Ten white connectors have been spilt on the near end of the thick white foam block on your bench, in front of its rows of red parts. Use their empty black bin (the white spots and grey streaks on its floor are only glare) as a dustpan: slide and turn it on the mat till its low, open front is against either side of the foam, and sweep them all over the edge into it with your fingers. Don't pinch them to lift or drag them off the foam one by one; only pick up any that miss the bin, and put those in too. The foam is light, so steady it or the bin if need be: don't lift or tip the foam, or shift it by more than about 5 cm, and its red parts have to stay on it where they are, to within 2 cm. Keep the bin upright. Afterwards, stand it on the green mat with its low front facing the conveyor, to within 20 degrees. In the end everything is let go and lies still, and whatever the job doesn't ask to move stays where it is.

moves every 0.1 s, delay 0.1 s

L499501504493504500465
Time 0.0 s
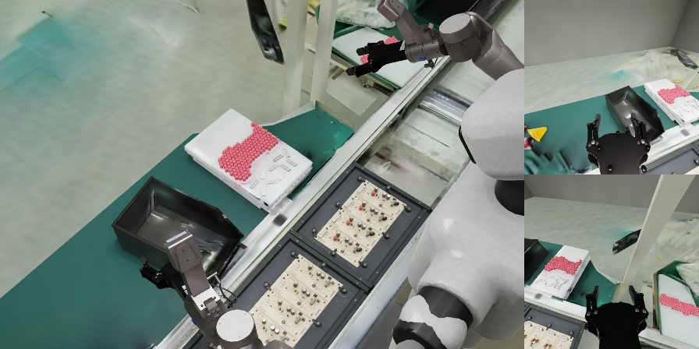C553 R555733511425557534542501591070e672727461 L452733382446530579583502556070e553758308

L498502509486507499465
L496501511483509500477
L497501512483509500494
L496503510482509500500
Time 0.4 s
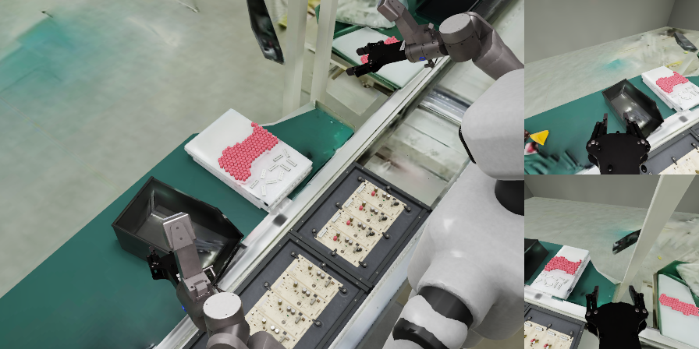C553 R555733511425557534542501591070e672727461 L452735385454545576588510547036e538752301

L496503510482509500500
L494505509482509500500
L495505509483509500500
L494507508483508500500
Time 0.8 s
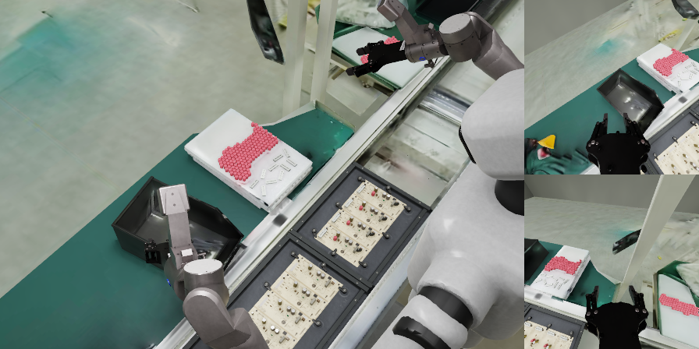C553 R555733511425557534542501591070e672727461 L451737389463562569593518533036e520741294

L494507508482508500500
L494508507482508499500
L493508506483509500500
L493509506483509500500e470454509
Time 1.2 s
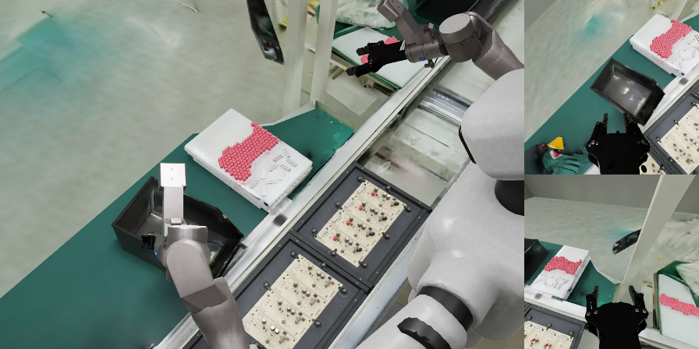C553 R555733511425557534542501591070e672727461 L450740392473578556596523515036e505725294

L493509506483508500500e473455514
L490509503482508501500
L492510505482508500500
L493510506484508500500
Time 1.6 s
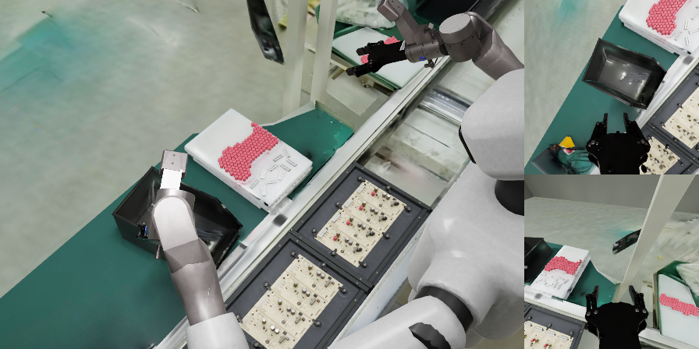C553 R555733511425557534542501591070e672727461 L448746395480592535597523494036e494707301

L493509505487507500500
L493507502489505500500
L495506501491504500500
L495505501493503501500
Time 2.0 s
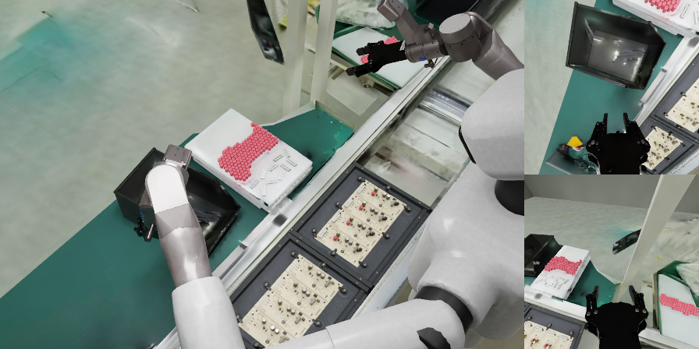C553 R555733511425557534542501591070e672727461 L446751397484597519596520481036e489696310

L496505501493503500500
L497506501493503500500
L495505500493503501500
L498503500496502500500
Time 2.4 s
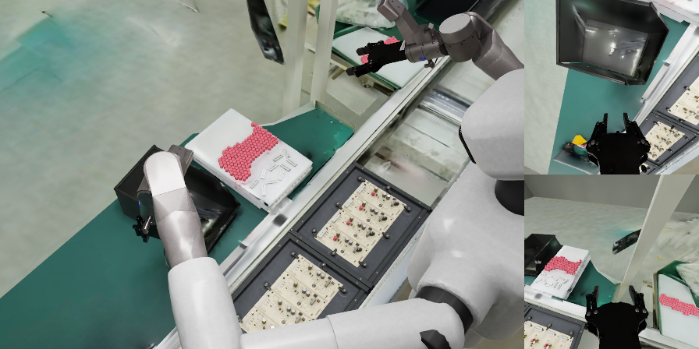C553 R555733511425557534542501591070e672727461 L445753397484598510595518475036e487690315

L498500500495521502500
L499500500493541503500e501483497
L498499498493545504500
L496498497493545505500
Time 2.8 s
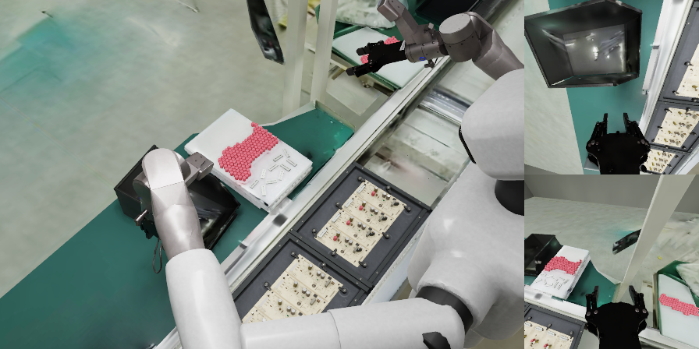C553 R555733511425557534542501591070e672727461 L445754398485599509576517437036e487686317

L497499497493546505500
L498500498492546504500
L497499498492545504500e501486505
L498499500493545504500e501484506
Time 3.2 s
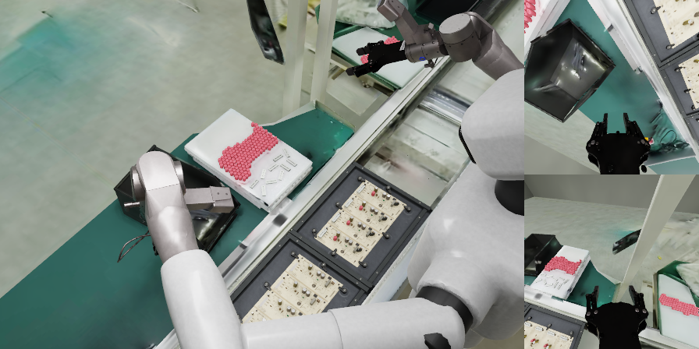C553 R555733511425557534542501591070e672727461 L445754397485599508524512404036e487684316

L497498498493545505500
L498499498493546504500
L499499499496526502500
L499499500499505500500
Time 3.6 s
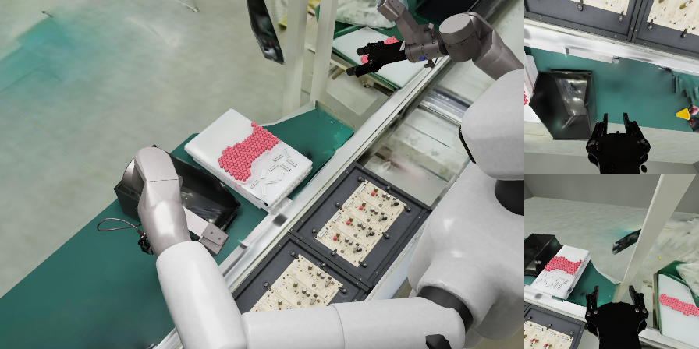C553 R555733511425557534542501591070e672727461 L445754397485598509455501411036e487680318

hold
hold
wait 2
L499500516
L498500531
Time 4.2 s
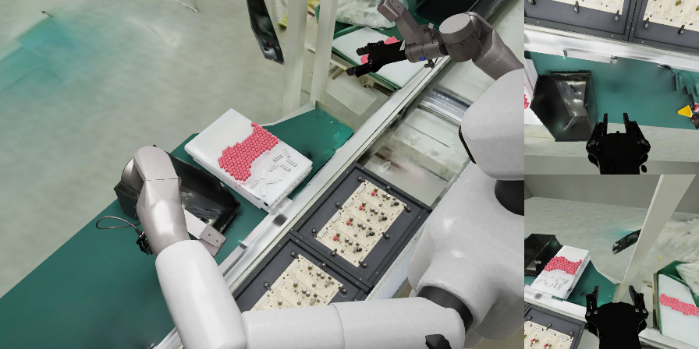C553 R555733511425557534542501591070e672727461 L444754398485598508452500412036e487679320

L499501524500501500500
L498501523e502491526
L496500530500501500500e504491535
L496498523
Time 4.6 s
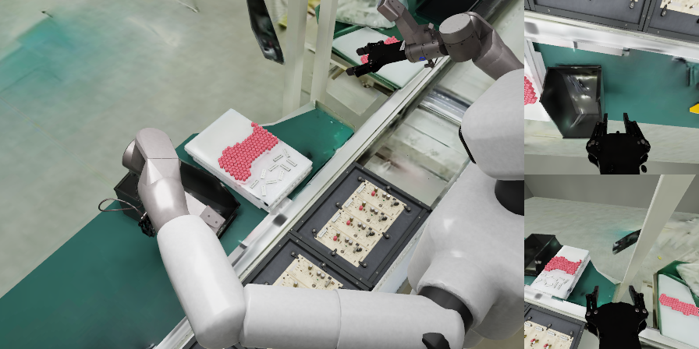C553 R555733511425557534542501591070e672727461 L444754409486599509451501413036e487678331

L496503522
L496507524499501500500
L499506519
L499511508
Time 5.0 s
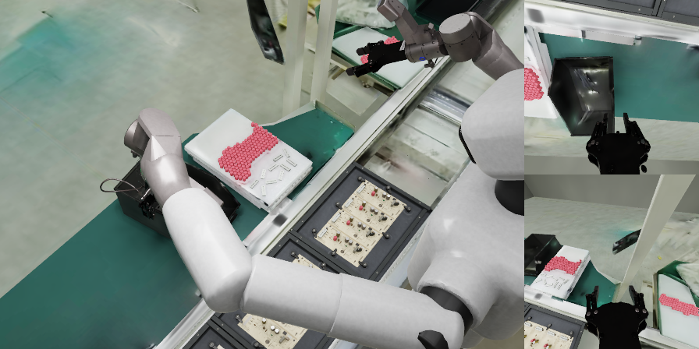C553 R555733511425557534542501591070e672727461 L443755419485599509449500414036e489679343

L498517503e501503505
L500517501e501503504
L498513498
L498511499
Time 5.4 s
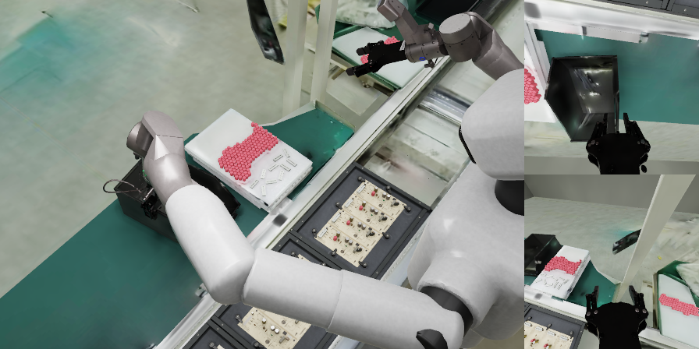C553 R555733511425557534542501591070e672727461 L442760421485599509449500414036e490680346

L499511499
L500510499
L500509499
L500507499
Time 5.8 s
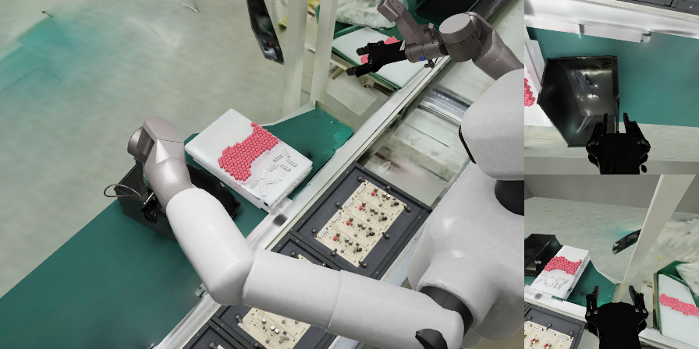C553 R555733511425557534542501591070e672727461 L442763421485599509449500414036e490682347

L499507499
L499507500
L499505499500500500465
L500502499500500500465
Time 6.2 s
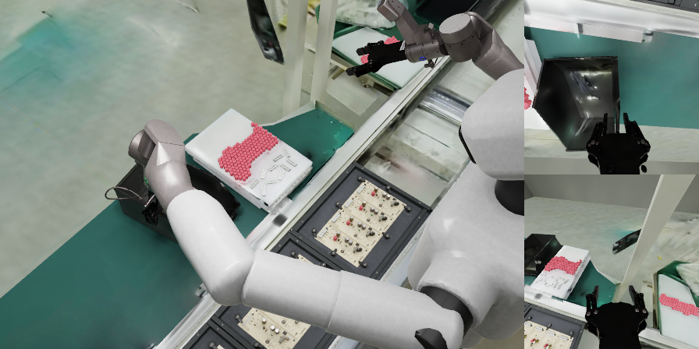C553 R555733511425557534542501591070e672727461 L442765421485599509449500414029e490683347

L500501499500500500479
hold
hold
hold
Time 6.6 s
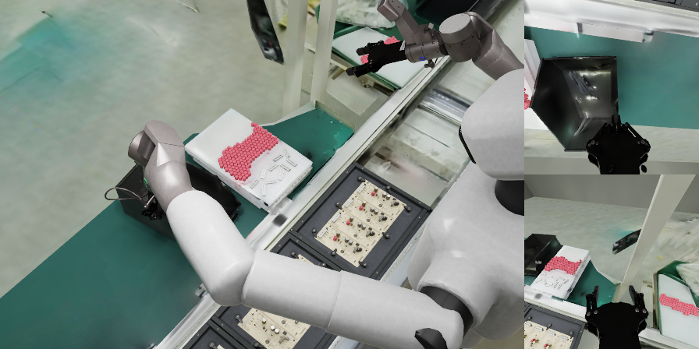C553 R555733511425557534542501591070e672727461 L442766421485599509449500414002e490683347

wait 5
R491501491502497503460 L504500494499495499499
R482502482504495506460 L508498489498491498499
R479507476503493506460 L511498482498487496499
R480509477503493505461e508493499 L514499479498483495499
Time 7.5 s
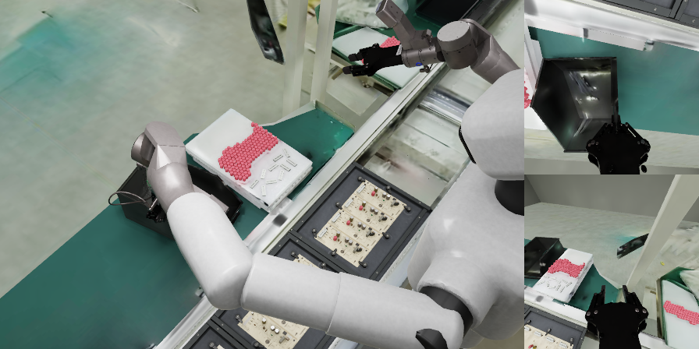C553 R551732507420551533537499593034e673728460 L445766418487599506457500410002e489682344

R481512479503494505473e507493500 L515499478498482495499
R482515480504494505490 L516499479498483494499
R483516481503494505500 L516499480498483494499e499486486
R483517481502494505500 L516499481499482495499e500483487
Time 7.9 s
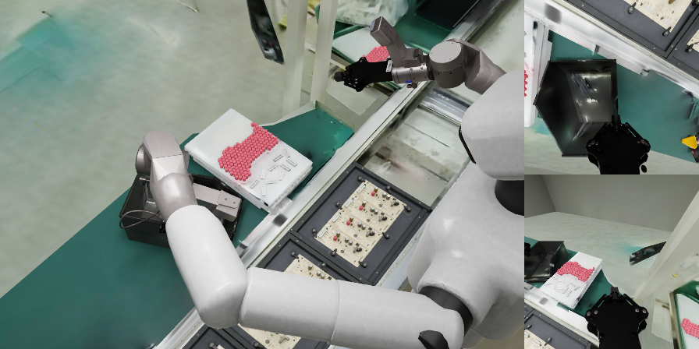C553 R543735501414542529530496595000e675727459 L451766411494600502479501402002e488681338

R484518484503494505500 L515499481498483495499
R485519485503494504500 L516500482499483494499
R486520487502495504500 L517500485500482494499
R486520487502495505500 L519500486500482494499e501488484
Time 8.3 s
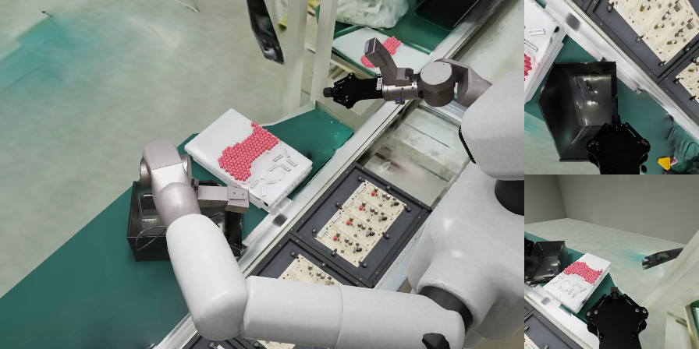C553 R536742493409533523522493597000e674729458 L459765404504600501508501400002e488676331

R486520488502496504500 L521500489501483494499e502486485
R487521489502496504500 L520500489501483495499
R488520490502495505500 L521499491501482494499
R489521492502496504500 L523500494502483494499
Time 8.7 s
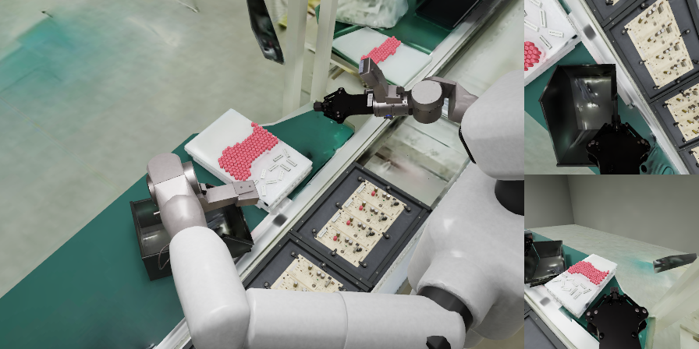C553 R530750488405526518516490598000e671733456 L468765400511599505534501406002e488673324

R490520493502497503500 L525500498503483494499
R490519493502497503500 L526500499503483494499e503495485
R491519494502497503500 L527500502503483494499e503495486
R491519495501497503500 L526500502503483495499
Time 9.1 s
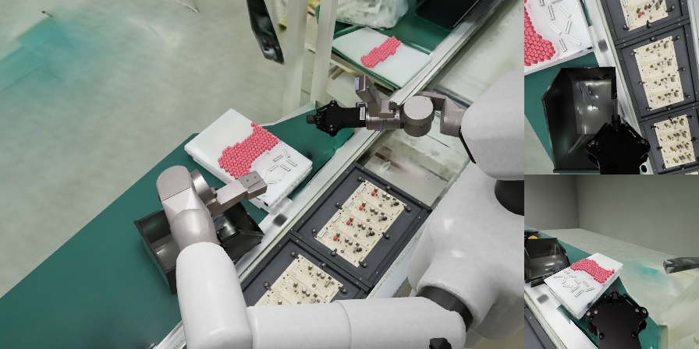C553 R526757486403520514511487599000e668737454 L478765400517598513558501418002e489672317

R493516496501497503500 L525500504503484496499
R495512498501498502500 L522500504503488496499
R496510499 L518500504503491497499
R497506499500499501500 L511500502501494498499
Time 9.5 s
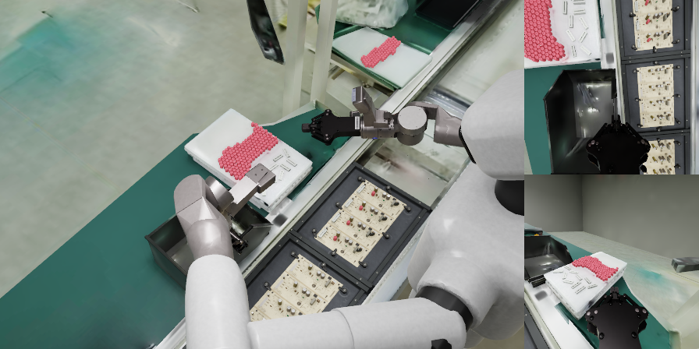C553 R524763484402517511508486599000e665740453 L486765402519596521573501431002e489673312

R497505498 L509500503500497498499
R498506499501499501500 L508500506
R498505499 L508500506
R498506499501499501500 L508500505500499499499
